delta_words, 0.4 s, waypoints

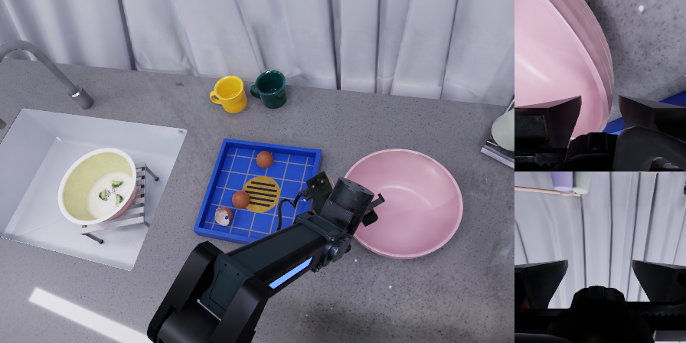R 266 565 61, 13 5 99, -99 1 13, 84. L 24 780 295, 18 85 49, -89 35 -30, 43. Camera 850, -18 87 46, 98 21 0

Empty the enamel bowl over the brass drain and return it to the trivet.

L left 6 down 3 near 2 tipnear 1 ccw 2 tipleft 2 open 1
